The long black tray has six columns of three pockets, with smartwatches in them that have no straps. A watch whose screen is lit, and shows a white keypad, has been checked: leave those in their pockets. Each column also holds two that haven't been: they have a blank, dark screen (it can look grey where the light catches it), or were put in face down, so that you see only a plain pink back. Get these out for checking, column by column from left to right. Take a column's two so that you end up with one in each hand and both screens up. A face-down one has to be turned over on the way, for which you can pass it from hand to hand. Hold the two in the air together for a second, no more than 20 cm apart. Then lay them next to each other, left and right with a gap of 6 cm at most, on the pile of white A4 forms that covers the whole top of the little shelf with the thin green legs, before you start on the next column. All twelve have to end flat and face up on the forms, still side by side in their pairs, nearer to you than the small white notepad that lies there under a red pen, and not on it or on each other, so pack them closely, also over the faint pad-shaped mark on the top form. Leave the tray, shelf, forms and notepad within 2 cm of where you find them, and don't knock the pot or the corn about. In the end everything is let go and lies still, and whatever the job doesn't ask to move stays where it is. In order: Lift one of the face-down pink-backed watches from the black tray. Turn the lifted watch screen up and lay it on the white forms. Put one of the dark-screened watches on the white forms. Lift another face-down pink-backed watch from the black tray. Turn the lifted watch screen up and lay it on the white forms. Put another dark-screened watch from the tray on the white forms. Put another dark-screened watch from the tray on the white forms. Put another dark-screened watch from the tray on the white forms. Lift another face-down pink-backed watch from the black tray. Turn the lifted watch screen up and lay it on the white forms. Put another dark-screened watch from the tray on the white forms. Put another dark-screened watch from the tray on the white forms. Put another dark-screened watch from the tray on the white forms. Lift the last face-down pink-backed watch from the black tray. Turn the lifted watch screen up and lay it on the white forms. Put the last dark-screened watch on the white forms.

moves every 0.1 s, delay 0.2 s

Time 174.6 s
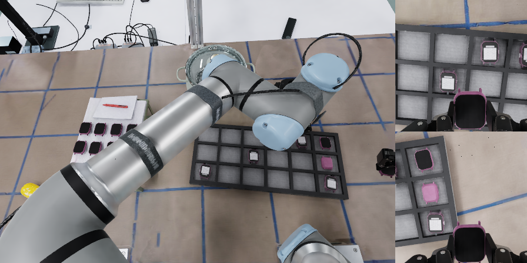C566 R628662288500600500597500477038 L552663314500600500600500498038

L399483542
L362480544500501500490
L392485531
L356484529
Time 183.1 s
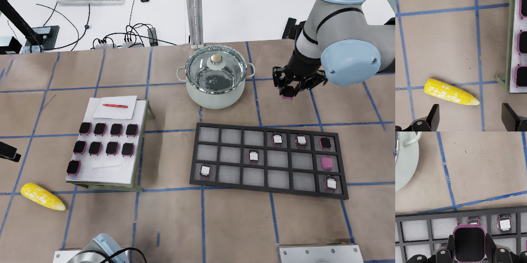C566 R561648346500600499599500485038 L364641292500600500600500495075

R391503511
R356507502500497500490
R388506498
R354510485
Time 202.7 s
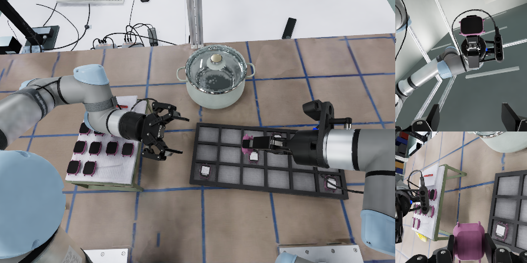C566 R525633298426560530565575512038 L490619297589469467521464591075

R439461492508497517490
R440463491507497517490
R446466493507498515490
R451469493506498514490
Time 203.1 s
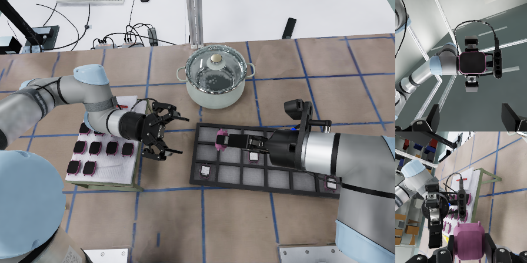C566 R509623297417545532552583519038 L490619297589469467521464591075

R465478494504498510490
R477486495503499507490
R487493496502499504490
R493497497
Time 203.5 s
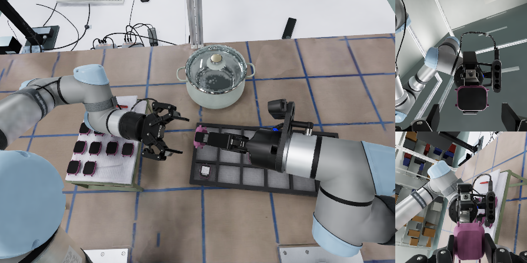C566 R497615296412534533542587524038 L490619297589469467521464591075

R497499498
R499500498
R500500499
hold
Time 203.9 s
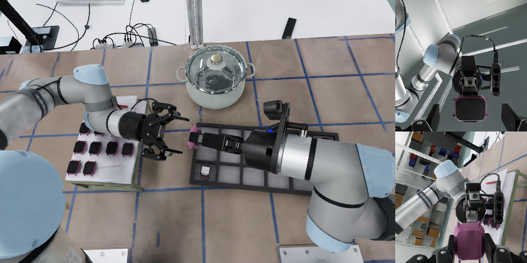C566 R495614296411531533540588525038 L490619297589469467521464591075

hold
hold
hold
L505495497500500500491
L510490494500500500491
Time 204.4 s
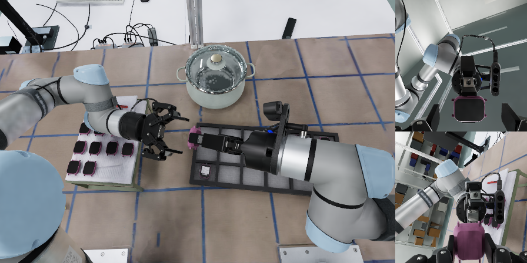C566 R495614295411531533539588526038 L490619297589469467521464591075

L515485491500500500491
L518482489
L517483490
L515485491
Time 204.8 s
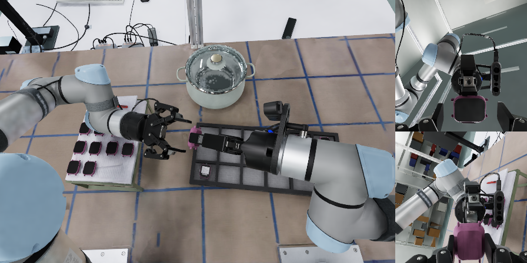C566 R495614295411531533540588525038 L492617296589469467521464591066

L511489493
L507492495
L504495497
L503497498
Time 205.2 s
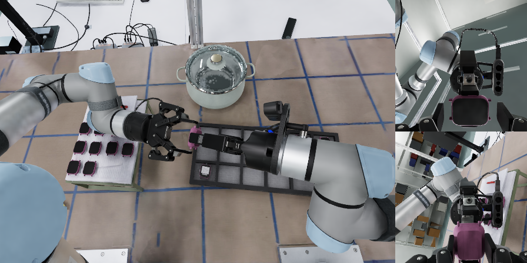C566 R495614295411531533540588525038 L495614294589469467521464591065

L501498499500500500460
L501499499500500500460
L500499500500500500460
L499500500
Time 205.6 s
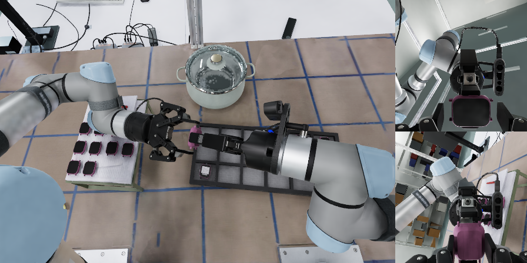C566 R495614295411531533540588525038 L496613294589469467521464591065

L499501500500500500469
L499501500500500500469
L499501500500500500469
hold
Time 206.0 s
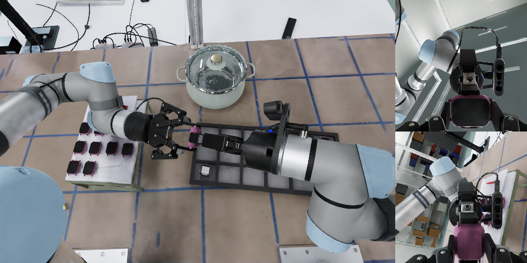C566 R495614295411531533540588525038 L496613294589469467521464591051

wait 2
R500500500500500500514
R500500500500500500511
R500500500500500500511
R500500500500500500511
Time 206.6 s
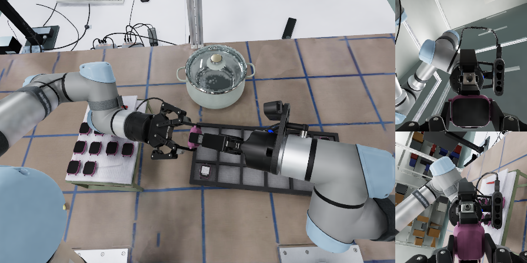C566 R495614295411531533540588525038 L496613294589469467521464591051

R500500500500500500509
L498501500
R504499498 L495502501
R508498497 L492503503
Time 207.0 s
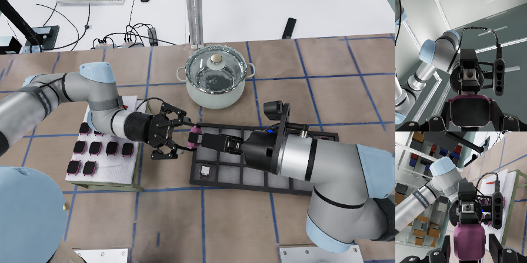C566 R495614295411531533540588526049 L496613293589469467521464591051

R510497496 L492502503
R510497496 L493502503
R512499496498500496500 L494502503501498507490
R514500497496500493500 L495503503501497514490
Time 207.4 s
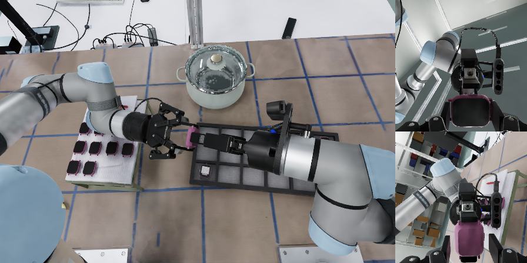C566 R496613295411531533540588526049 L495613294589469467521464591051

R517501498494500487500 L495504503501495521490
R519502499493501483500 L495504503501493526490
R520504500492501480500 L494504504500492529490
R520505500492501479500 L494504505500491531490
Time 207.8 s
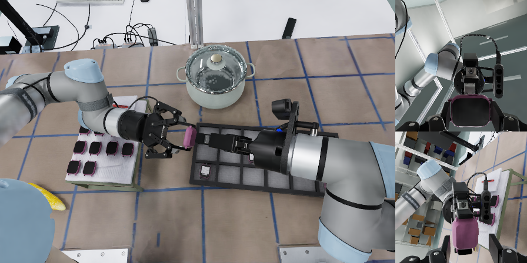C566 R499613295413536532544587523049 L493614294592478468523466591051

R520506501491500478500 L494504505500491532490
R520507501491500478500 L494503506500491532490
R519507502491500477500 L493503506501491532490
R519508503491500477500 L493502506501490532490
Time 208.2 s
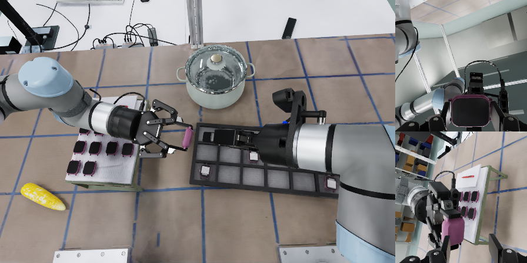C566 R504614295421553530559579517049 L492616294596502474526472592051

R519509503491501477500 L493502505501491532490
R519509504491501477500 L492503505501490532490
R519509505491501477500 L493503505501491532490
R519509505491501478500 L493503504501491532490
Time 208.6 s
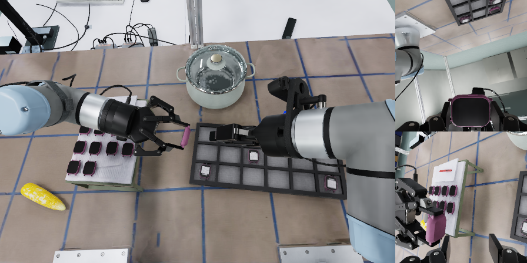C566 R509616296432569526573567511049 L490617296594528480526478594051

R519509505491501478500 L493503504501491532490
R519509505491501478500 L492503504501491532490
R518509505491501478500 L492503504501491532490
R517509505491501479500 L492502505501491530490
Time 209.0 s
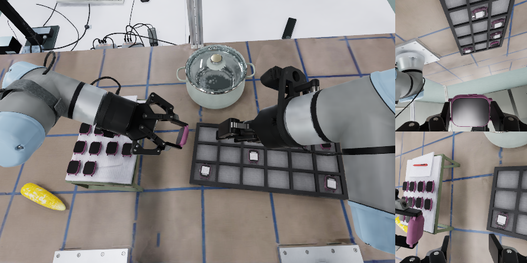C566 R513618297447582521584553506049 L488618296584552486525485596051

R514507505493500482500 L494501504501493524490
R513507504493500484500 L494501504501494523490
R512506504494500485500 L495501503501494522490
R511506504494500486500 L495501503501495521490
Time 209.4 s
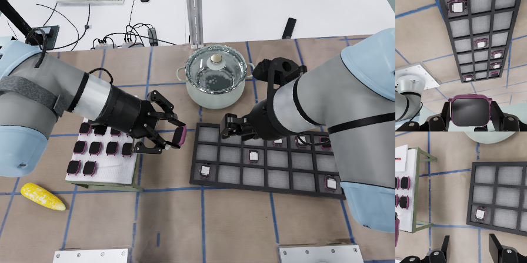C566 R517621299462591515592538502049 L487619297569572492521490597051

R510506503494501487500 L495501503501495521490
R509506503495501488500 L495501503501495520490
R509505503495501488500 L495501503500495519490
R507504502496500491500 L496501502500496516490
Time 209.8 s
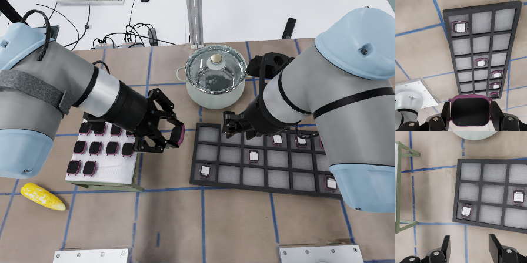C566 R520622300473596511596527501049 L485620298556583495518493598051

R507504502496500491500 L497501502500496515490
R506503502497500492500 L497501502500496515490
R506503502497500492500 L497501502500497515490
R505503502497500493500 L497501501500497515490
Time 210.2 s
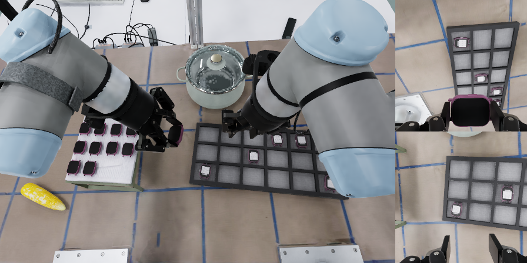C566 R522623300481598507598519499049 L484620298543590497515496599051

R504503501498500494500 L498501501500498512490
R504503501498500495500 L498501501500497511490
R504503501498500495500 L498501501500497511490
R504502501498500495500 L497501501500497512490
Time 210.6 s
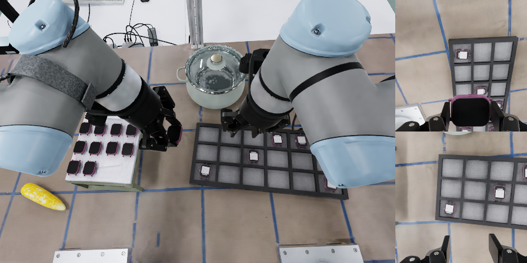C566 R523624301487599505599513499049 L483620298532595498513497599051

R504502501498500495500 L497501501500497512490
R503502501498500495500 L497501501500497512490
R503502501498500496500 L497501501500497513490
R503502501498500496500 L497501501500497513490
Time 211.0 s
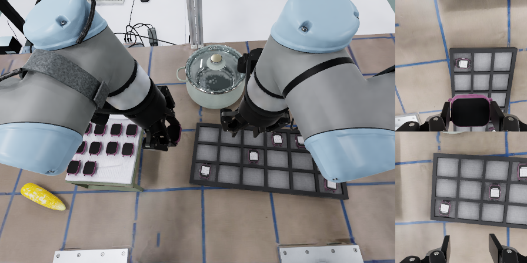C566 R524624301491600504600509499049 L482620299523597499510498599051

R504502501498500496500 L497501501500497514490
R504502501498501496500 L497501501500498513490
R504502501498501495500 L498501500500498512490
R504503501498501495500 L498501500500498511490
